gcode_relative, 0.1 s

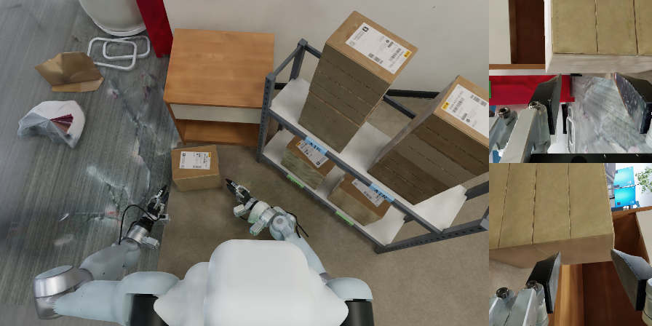R 443 93 170, 65 74 -16, 20 3 98, 47. L 406 348 172, 91 -36 -22, -25 -3 -97, 47. Camera 46 26 1519, 34 0 -94, 3 -100 1

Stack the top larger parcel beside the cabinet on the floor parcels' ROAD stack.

T1 G91 G1 X13.9 Y1.8 Z-3.8 A0.0 B0.0 C0.0 S47.3
T2 G91 G1 X13.7 Y1.9 Z-3.0 A0.0 B0.0 C0.0 S46.3
